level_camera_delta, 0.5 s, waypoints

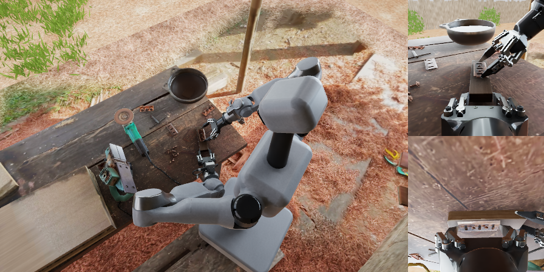R -1 1198 722, -71 69 -13, 17 -1 -99, 83. L 7 1216 637, -14 40 90, 99 0 15, 46. Camera 1228, 0 86 51, 100 -1 0

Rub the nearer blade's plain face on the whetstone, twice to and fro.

R500500503501501501493 L500500500500500500454
